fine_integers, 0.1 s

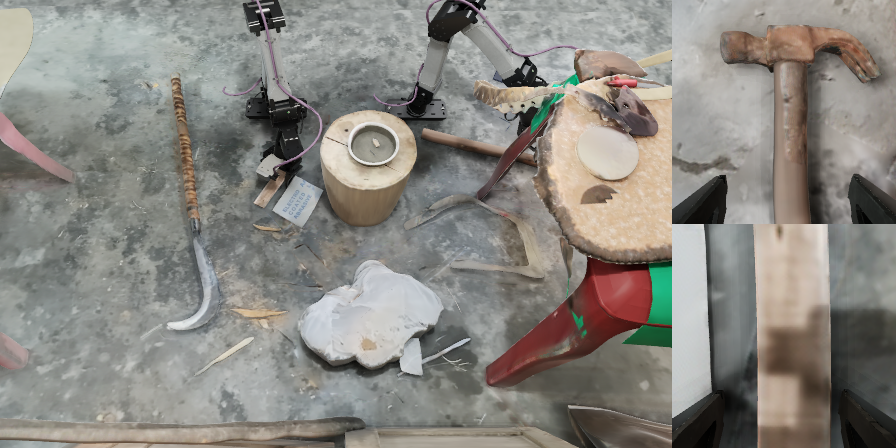R 260 -209 14, 37 -21 -91, -50 -87 0, 59. L 174 567 115, 14 47 -87, 95 -31 -2, 62. Camera 1056 -48 1297, -45 1 -89, 0 100 1
25962,-20946,1424,28688,-7623,6308,5854,17447,56652,11485,-22484,-16170,-5772,6220

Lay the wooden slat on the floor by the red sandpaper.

25398,-21226,2089,28692,-7566,6030,5900,17435,56670,11499,-22495,-16153,-5774,6286
